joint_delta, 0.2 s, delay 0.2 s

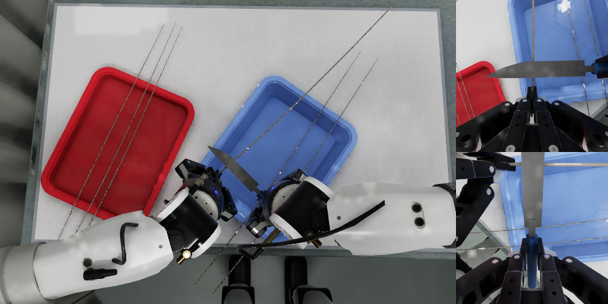R joints -66 -6 91 -101 17 47 70, 304 48 163, 9 16 -98, 74 -67 -4, 15. L joints -47 43 -77 -120 -47 27 -70, 347 144 156, 40 -14 -91, -69 -69 -20, 4. Camera 290 113 837, 15 1 -99, 2 -100 -1

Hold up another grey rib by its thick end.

R524520499515520503502485 L500500500500499500500496
